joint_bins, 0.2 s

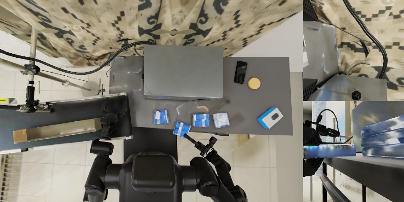R joints 62 -36 -12 -92 -81 30 75, 95 -265 11, 60 80 0, 0 0 -100, 21. L joints 47 14 9 -143 14 16 -3, 378 230 142, 95 -15 -26, -16 -99 -1, 108. Camera 303 4 1089, 5 -1 -100, 0 -100 1

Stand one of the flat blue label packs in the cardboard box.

129 128 127 128 128 128 128 0 128 128 128 128 128 128 128 255
